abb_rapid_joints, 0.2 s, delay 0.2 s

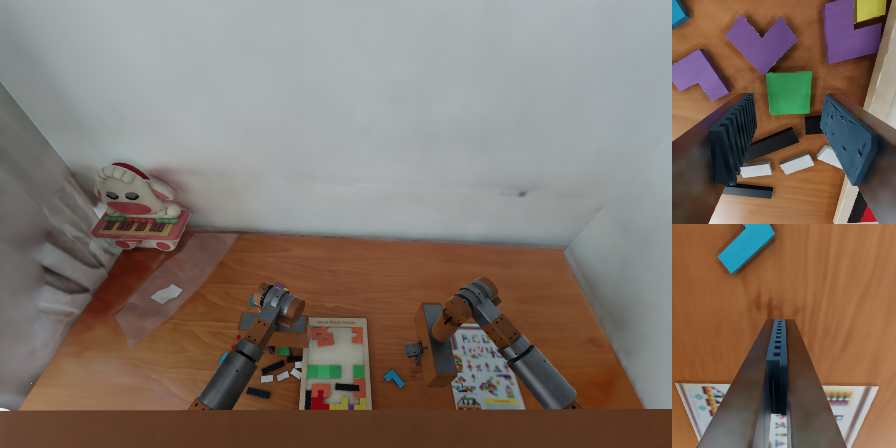R joints 116 -75 -125 -88 28 100 -56, 325 -212 57, 1 3 -100, 100 0 1, 0. L joints -90 -113 117 -84 20 95 -24, 367 145 28, -1 1 -100, -5 -100 -1, 42. Torso joints 294. Base. Camera 58 -1 885, 66 0 -75, 0 -100 0
T_ROB_R: MoveAbsJ [116.3,-75.5,-125.4,-87.7,28.0,99.8,-55.7], vmax, fine, tool0;
T_ROB_R: g_MoveTo 0.0;
T_ROB_L: MoveAbsJ [-90.1,-112.7,116.5,-84.0,20.2,95.2,-23.7], vmax, fine, tool0;
T_ROB_L: g_MoveTo 41.7;
Set_torso [294.0];
Set_base [0.0,0.0,0.0];

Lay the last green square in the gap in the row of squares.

T_ROB_L: MoveAbsJ [-90.4,-112.2,116.4,-82.6,19.7,93.7,-25.5], vmax, fine, tool0;
Set_base [0.0,0.1,0.0];
